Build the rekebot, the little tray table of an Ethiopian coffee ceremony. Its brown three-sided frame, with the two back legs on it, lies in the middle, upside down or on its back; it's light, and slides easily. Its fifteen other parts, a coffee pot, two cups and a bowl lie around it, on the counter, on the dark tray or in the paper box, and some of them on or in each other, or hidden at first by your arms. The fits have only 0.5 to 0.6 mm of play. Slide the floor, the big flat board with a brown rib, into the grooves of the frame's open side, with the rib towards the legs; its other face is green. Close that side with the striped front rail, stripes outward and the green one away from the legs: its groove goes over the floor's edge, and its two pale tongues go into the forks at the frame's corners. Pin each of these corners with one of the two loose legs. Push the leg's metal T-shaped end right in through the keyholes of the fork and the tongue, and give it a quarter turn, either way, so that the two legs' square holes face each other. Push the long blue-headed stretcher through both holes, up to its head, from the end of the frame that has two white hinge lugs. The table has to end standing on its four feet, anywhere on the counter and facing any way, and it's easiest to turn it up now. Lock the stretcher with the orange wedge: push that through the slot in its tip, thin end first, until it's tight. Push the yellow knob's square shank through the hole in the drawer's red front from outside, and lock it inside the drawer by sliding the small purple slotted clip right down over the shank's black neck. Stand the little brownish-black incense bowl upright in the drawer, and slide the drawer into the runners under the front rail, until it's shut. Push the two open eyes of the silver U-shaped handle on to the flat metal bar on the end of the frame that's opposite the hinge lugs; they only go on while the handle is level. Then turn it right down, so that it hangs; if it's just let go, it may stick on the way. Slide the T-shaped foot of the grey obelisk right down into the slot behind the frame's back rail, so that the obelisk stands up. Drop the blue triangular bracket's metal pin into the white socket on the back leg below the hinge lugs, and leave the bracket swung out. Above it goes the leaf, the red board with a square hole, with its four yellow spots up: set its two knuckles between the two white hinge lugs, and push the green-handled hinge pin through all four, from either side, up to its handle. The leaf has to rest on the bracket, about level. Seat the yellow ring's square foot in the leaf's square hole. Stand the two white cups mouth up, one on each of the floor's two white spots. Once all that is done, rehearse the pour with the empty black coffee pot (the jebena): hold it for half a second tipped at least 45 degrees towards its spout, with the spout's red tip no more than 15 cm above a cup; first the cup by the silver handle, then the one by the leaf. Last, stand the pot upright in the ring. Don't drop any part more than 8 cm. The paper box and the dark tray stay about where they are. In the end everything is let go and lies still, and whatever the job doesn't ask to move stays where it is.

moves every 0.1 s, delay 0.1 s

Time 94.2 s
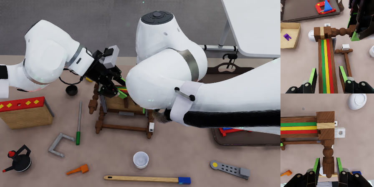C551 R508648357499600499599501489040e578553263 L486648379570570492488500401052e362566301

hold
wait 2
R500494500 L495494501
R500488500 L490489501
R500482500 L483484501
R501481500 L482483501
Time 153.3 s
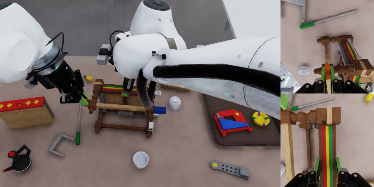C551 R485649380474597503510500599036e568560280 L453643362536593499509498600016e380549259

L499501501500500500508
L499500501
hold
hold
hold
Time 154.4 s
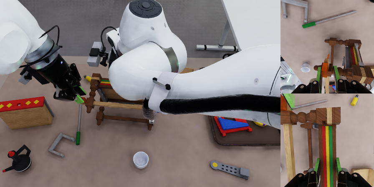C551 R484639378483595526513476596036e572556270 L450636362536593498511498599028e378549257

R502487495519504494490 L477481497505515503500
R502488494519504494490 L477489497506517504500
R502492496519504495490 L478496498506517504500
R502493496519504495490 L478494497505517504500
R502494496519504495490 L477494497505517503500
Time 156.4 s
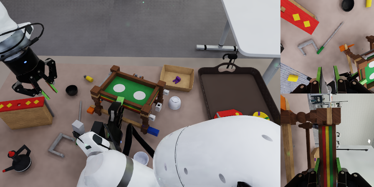C551 R483648367519508598502400508036e554562271 L428630360523597499565485575028e370550250

R501501500505501499490
R501502500505501499490
R500499501505501499490
R499499501505500499490
R500499501504500499490
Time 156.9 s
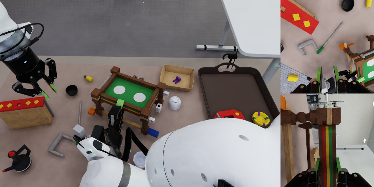C551 R482651366519503598501400503036e551564272 L428630360523597499565485575028e370550250

R501495501503501500490
R501492501
R501492501
R501493501
R501493501
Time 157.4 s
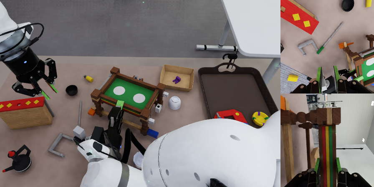C551 R482652366519501598501400501036e549565273 L428630360523597499565485575028e370550250

R500495501
R500497501
R501498500
hold
hold
hold
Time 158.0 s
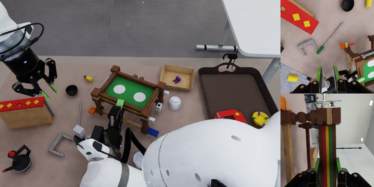C551 R483650367520500598500400500036e549565273 L428630360524597499565485575028e370550250

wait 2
R500503501
R499506501
R499509501501500500490
R498506500
R499505500
R499505500
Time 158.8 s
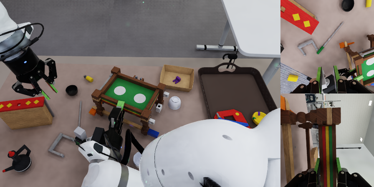C551 R483653367520499598500400499036e548567274 L428630360524597499565485575028e370550250

R500505500
R499503500
R499502500
hold
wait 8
R499501500500500500516
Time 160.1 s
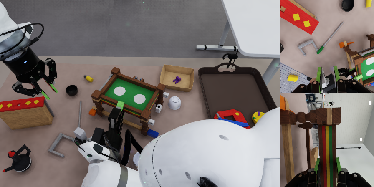C551 R483654367520499598500400499036e547567274 L428630360524597499565485575028e370550250

R499501500500500500516
R500501500500500500516
R501501500500500500511
hold
hold
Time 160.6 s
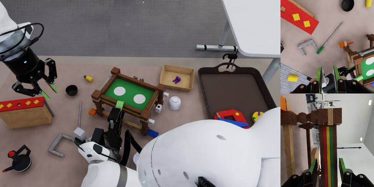C551 R482654367520499598500400499052e547567274 L428630360524597499565485575028e370550250

hold
R498499490 L499496498500506502507
R497499480 L498493495501513503507
R502492477495501505500 L497498493500516504506
R509486483490501510500 L496506493500517505500
R515480494486501512500 L496515494499517505500
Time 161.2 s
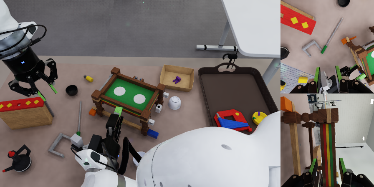C551 R482653360520504598506400503052e549565271 L427629358519598496578487561035e370550250

R518482498486501512500 L497517494499517504500
R519483500487502513500 L496520494499517504500
R519479501487502513500 L495521494499517504500
R522475501488502511500 L497521495499515503500
R523474501489503509500 L497520496499513502500
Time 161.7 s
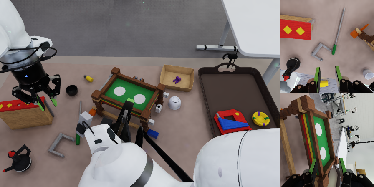C551 R491641359519531593530408525052e570554259 L425639354510599489594494533035e371550253

R520480500491503507500 L497516497499511502500
R519481500492502507500 L497515497499510502500
R523480501492502507500 L498516498499511502500
R527477501492502506500 L498518497498511502500
R516486499495501503500 L498511499499506501500
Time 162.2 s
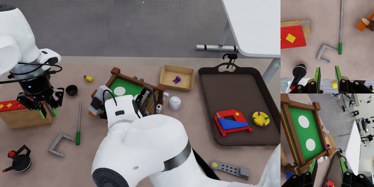C551 R503629359518547586544418536052e585551248 L424648352504599485599497512035e373549256

R517504499497501502500 L498514498499509502500
R525517501496502503500 L496520495498515502500
R520510502497501503500 L497528493496517502500
R506499500 L497527496497517502500
R496499499 L496523496497516502500
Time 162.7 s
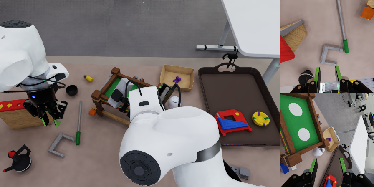C551 R512629359517553583549422540052e593552242 L423659349498598481599500487035e376549260

R499502501 L497520495497513501500
L497516497497510501500
L498513498499507501500
L499510499500504501500
L498509499500503500500
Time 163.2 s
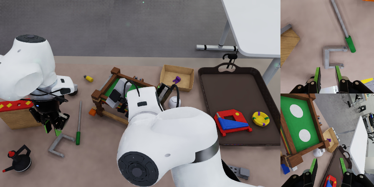C551 R512629359517553583549422540052e593552242 L422667347492597477595500468035e380549264

L498508499499503500500
L499508500
L500507499499502501500
L500507499499503500500
L499505499
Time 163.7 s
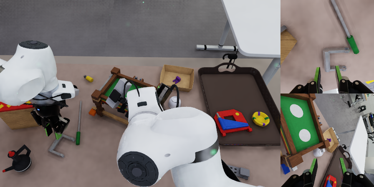C551 R512630359517553583549422540052e593552242 L421671346491597476593500464035e381549265

L499503501
hold
hold
hold
L500507499
L500513498
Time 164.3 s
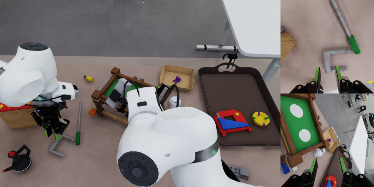C551 R512630359517553583549422540052e593552242 L421673345491597476593500463035e381549266

L500516497
L500511498
L499507498
L499507498
L500508498
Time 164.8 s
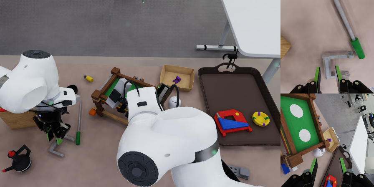C551 R512630359517553583549422540052e593552242 L420679344491597476593500463035e383550267

L500508499
L500507499
L500505499
L500503499500500500464
L500501500500500500464
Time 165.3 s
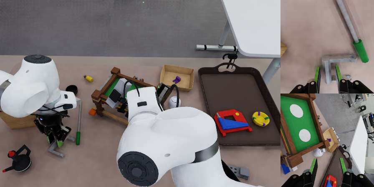C551 R512630359517553583549422540052e593552242 L420681343491597476593500463034e384550268

L500501500500500500466
L500501500500500500476
L500501500500500500483
L500501500500500500483
R489495503496498499536 L502487504500500500483
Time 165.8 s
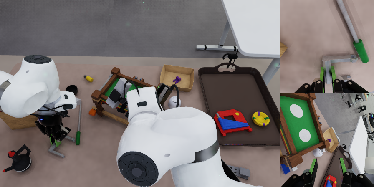C551 R512630359517553583549422540052e592552243 L420681343491597476593500463016e384550268

R477490507491496499536 L503473508
R468495510488495500534 L505464515
R469505511487495500524 L506467519500501501490
R471510509488496501515 L506474520
R470506510489495501505 L508477522
